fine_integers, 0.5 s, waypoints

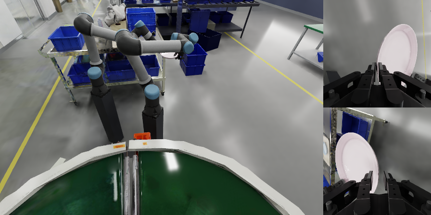R 418 -314 341, 32 57 -75, -38 -65 -66, 22. L 434 -136 346, 25 -55 -80, 24 -76 60, 6. Camera -831 -809 976, 65 33 -69, 46 -89 1
41764,-31420,34126,-23553,6253,-2254,2163,43436,-13649,34630,24715,4118,2140,589

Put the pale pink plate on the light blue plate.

38694,-36378,40726,-23575,6228,-2289,2385,47367,-5997,33630,24397,5750,2696,0
